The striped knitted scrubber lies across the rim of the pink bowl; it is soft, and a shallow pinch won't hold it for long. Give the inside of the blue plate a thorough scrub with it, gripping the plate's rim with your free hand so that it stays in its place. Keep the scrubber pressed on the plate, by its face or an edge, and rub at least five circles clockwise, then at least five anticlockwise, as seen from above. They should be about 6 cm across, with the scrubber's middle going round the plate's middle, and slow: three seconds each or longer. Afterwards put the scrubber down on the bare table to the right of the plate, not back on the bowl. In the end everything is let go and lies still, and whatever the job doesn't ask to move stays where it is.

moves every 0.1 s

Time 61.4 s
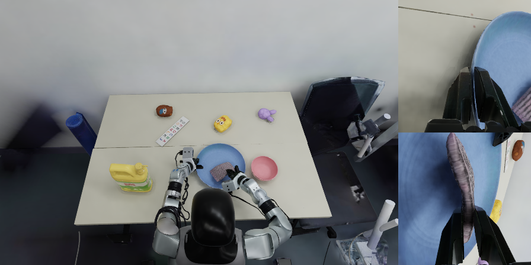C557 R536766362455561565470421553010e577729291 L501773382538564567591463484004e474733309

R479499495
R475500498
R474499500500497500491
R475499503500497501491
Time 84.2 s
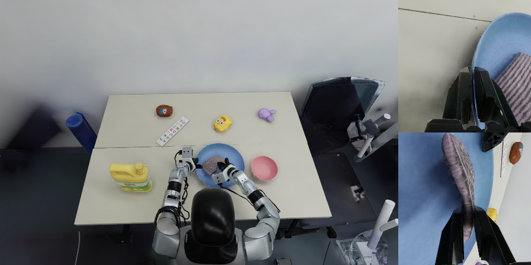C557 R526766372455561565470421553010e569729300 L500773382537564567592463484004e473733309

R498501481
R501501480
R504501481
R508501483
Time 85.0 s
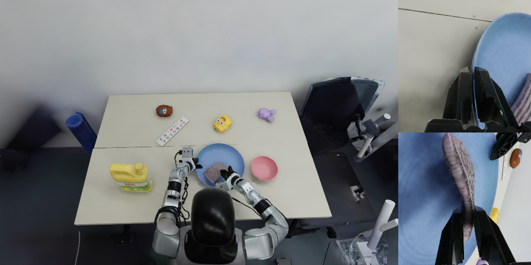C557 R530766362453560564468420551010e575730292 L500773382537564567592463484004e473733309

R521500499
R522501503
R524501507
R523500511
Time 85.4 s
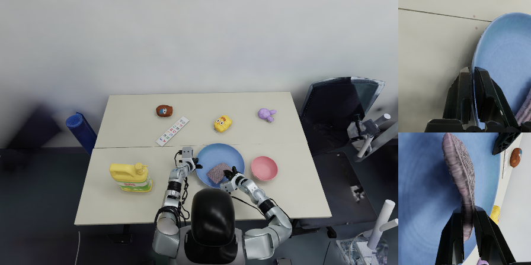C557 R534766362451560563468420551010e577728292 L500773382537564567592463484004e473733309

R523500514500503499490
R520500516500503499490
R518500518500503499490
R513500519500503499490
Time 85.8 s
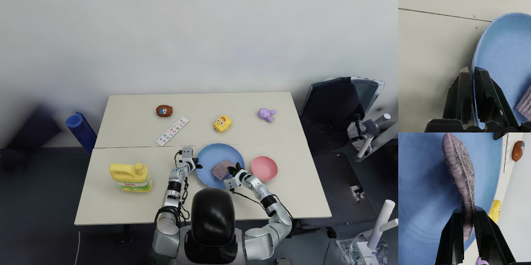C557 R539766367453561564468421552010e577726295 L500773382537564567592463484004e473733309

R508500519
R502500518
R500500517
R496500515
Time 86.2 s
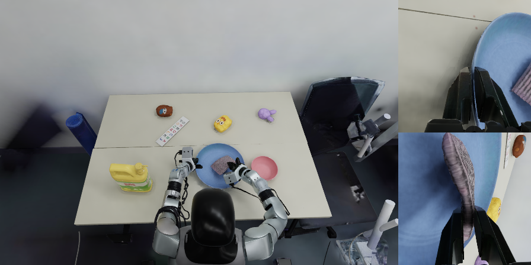C557 R538766373453561564468421552010e573725300 L500773382537564567592463484004e473733309

R494501513
R490501511
R488501508
R486501504
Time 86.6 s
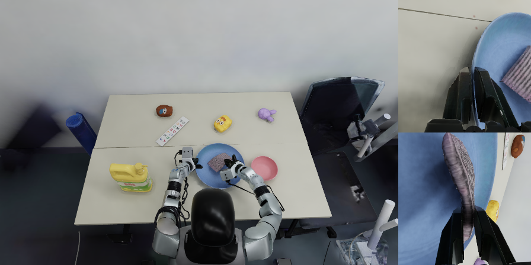C557 R534766376453561564469421552010e569725304 L500773382537564567592463484004e473733309

R486500502
R485500498
R483500494
R484500490
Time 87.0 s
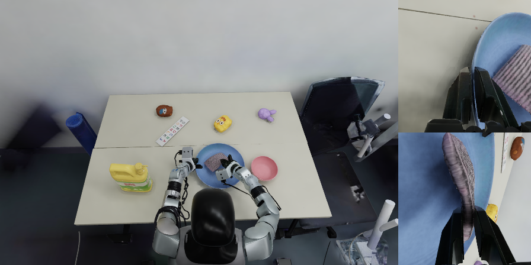C557 R529766376454561565469421552010e568727303 L500773382537564567592463484004e473733309

R486500488
R489500485
R490500483
R493500481
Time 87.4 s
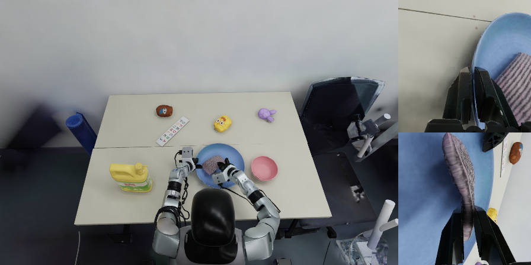C557 R526766372455560566470420552010e569729300 L500773382537564567592463484004e473733309

R497500481
R500501481
R504501482
R504501487
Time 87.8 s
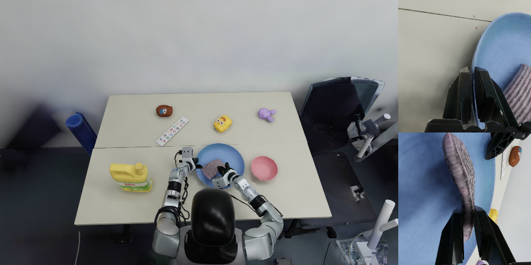C557 R526766366454560565470420552010e571730296 L500773382537564567592463484004e473733309

R506501489
R508501491
R509501491
R507501494
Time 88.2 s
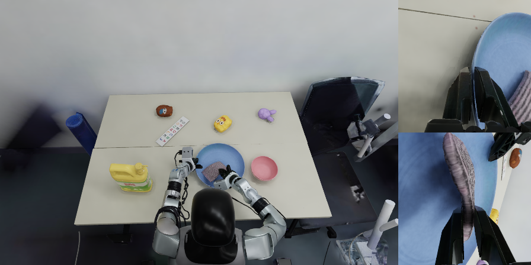C557 R527766363453560565469420552010e573730294 L500773382537564567592463484004e473733309

R508501496
R510501497
R512501497
R513501497
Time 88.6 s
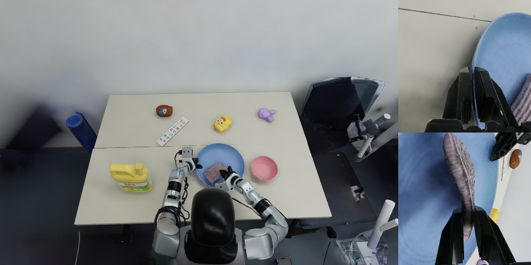C557 R529766362453560564468420551010e575730292 L500773382537564567592463484004e473733309

R511501498
R508501499
R507501500
R506501500
R506501500
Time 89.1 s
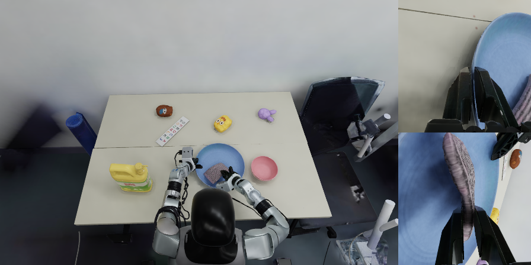C557 R530766361452560564468420551010e576730292 L500773382537564567592463484004e473733309

R506501500
R505501501
R504501501
R503501501
R503501501
R503501500
R502501500
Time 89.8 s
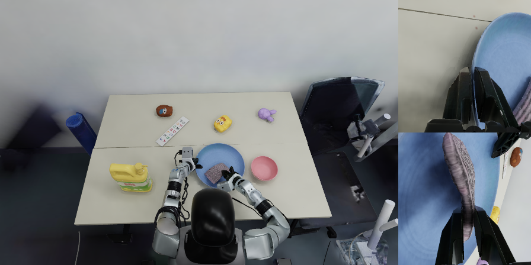C557 R531766361453560565468420552010e576730291 L500773382537564567592463484004e473733309

hold
hold
hold
R506500500
R512500501
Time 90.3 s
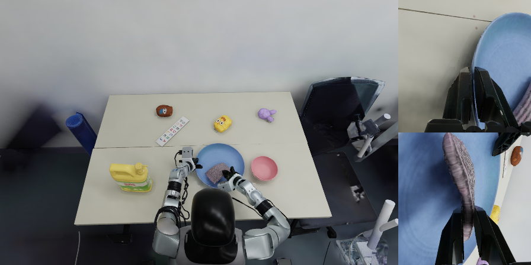C557 R532766361454560565468420552010e576729291 L500773382537564567592463484004e473733309

R516500503
R516500505
R514499509
R514498512
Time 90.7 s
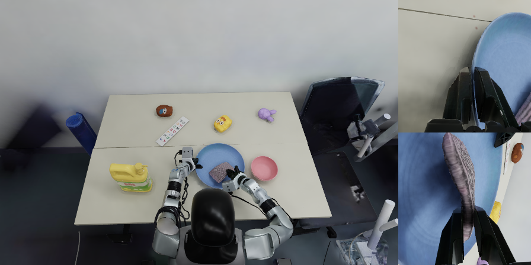C557 R537766363453560564468420552010e578727292 L500773382537564567592463484004e473733309

R512498515
R508498516
R504498518
R498499517
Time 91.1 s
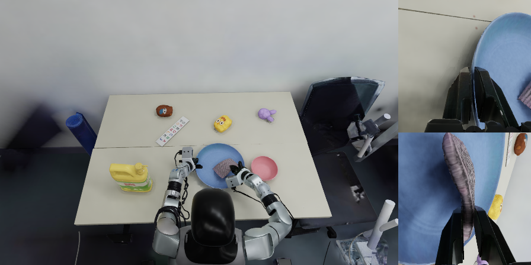C557 R541766369455561565468421553010e577725296 L500773382537564567592463484004e473733309

R493499516
R490499515
R486499514
R484499512
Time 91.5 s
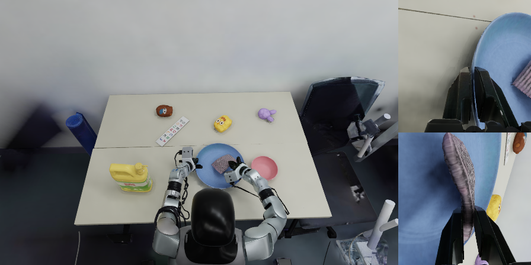C557 R539766374455561565469421553010e573725301 L500773382537564567592463484004e473733309

R482500509
R480500507
R478500503
R475499500
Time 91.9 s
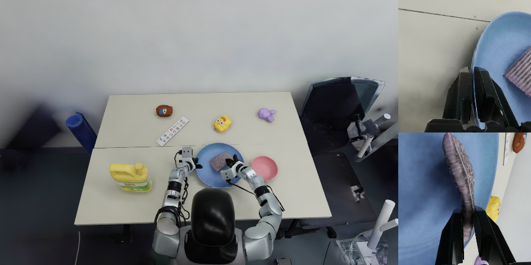C557 R536766377456561566470421554010e569725303 L500773382537564567592464484004e473733309

R473499496500497500490
R471499492500496500490
R470499487500495501490
R472500483500495501490
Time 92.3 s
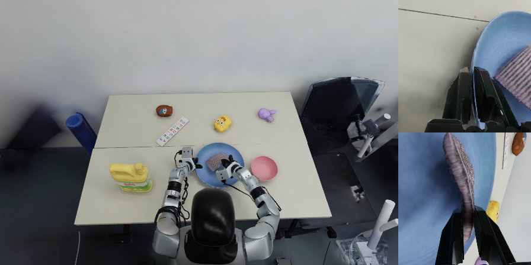C557 R531766376457561566471421554010e568727303 L500773382537564567592464485004e473733309

R478499482501496500490
R480499480501495500490
R484499479500495500490
R488499479500495500490
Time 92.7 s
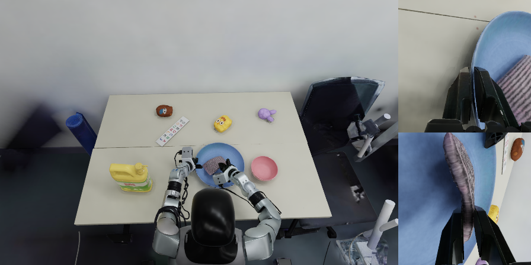C557 R528767371456561566471421553010e569729300 L500773382537564567592464485004e473733309

R493499479500496500490
R496500479500496500490
R500499482500497500490
R504500484500497500490
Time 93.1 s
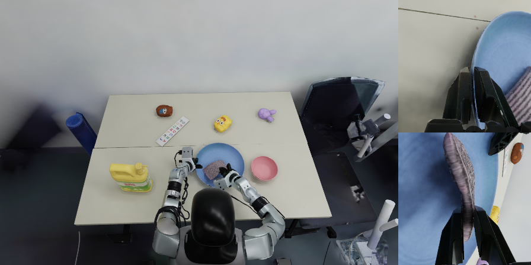C557 R528767365456561566470421553010e573730294 L500773382537564567592463484004e473733309

R507500487
R510500489
R512499493
R514499497
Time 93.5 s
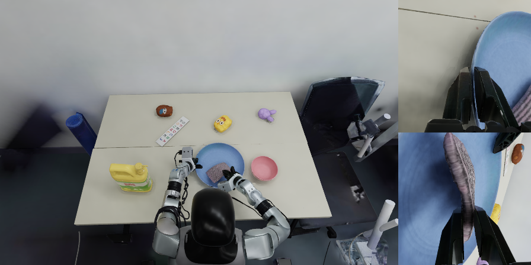C557 R533767362455561565469421552010e576729291 L500773382537564567592463484004e473733309

R514499502
R515499505
R514499509
R513498512
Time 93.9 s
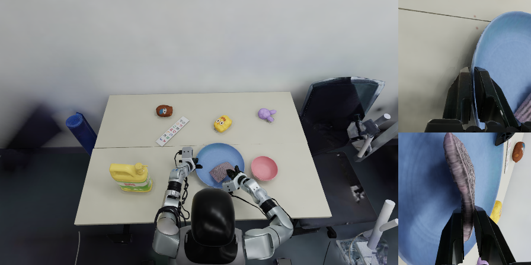C557 R537766363454561564468421552010e578727292 L500773382537564567592463484004e473733309

R510498515
R508498516
R504498518
R499499517
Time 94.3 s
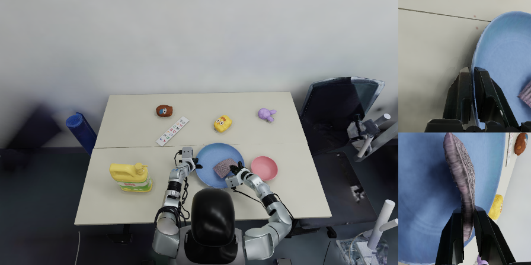C557 R541766369455561565468421553010e577726296 L500773382537564567592463484004e473733309

R493499516
R490499515
R486499514
R485499513
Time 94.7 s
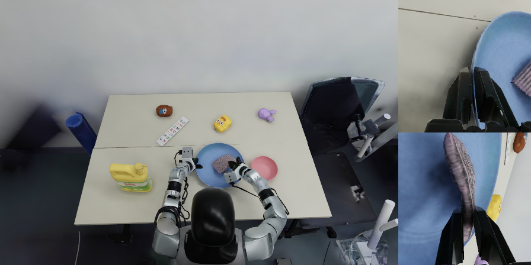C557 R539766374455561565469421553010e573725301 L500773382537564567592463484004e473733309

R482500509
R480500507
R478500503
R476500500
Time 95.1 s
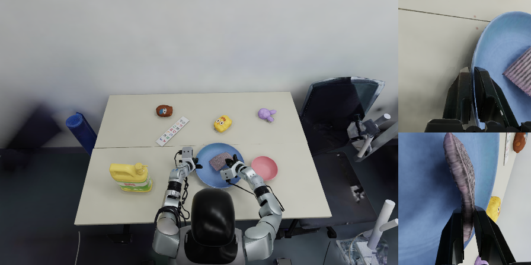C557 R536767377456561566470421554010e569725303 L500773382537564567592464484004e473733309

R474499496501497501490
R471499492500496501490
R470498487500495501490
R471499483500494501490
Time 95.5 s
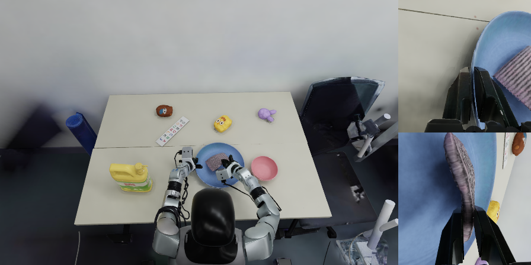C557 R531767376457561566471421554010e568727303 L500773382537564567592464485004e473733309

R478499482501495500490
R480499481501495500490
R484499479500495500490
R488499479500496500490
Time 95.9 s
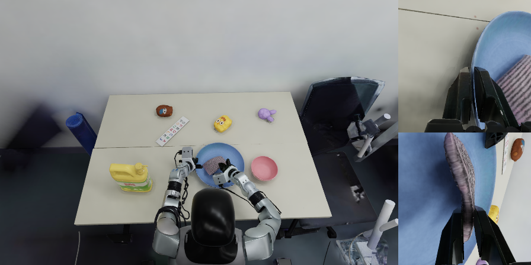C557 R528767371456561566471421553010e569729300 L500773382537564567592464485004e473733309

R493499479500496500490
R496499480500496500490
R501499482500496500490
R504499484
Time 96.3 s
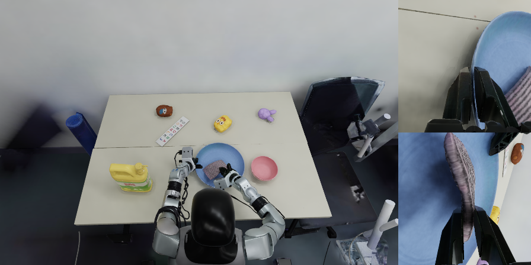C557 R529767365455561566470421553010e573730295 L500773382537564567592464485004e473733309

R507499487
R509500489
R512499494
R513499497
